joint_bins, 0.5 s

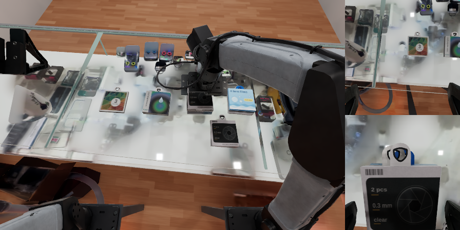R joints 24 115 86 -49 5 23, 393 -91 67, 22 1 -98, 0 -100 -1, 98. L joints 14 76 99 -84 6 12, 274 299 329, 50 2 -87, 0 -100 -2, 98. Camera 52 2 559, 46 1 -89, 2 -100 0

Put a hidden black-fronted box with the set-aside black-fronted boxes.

128 133 127 129 127 127 255 128 128 128 128 128 128 255
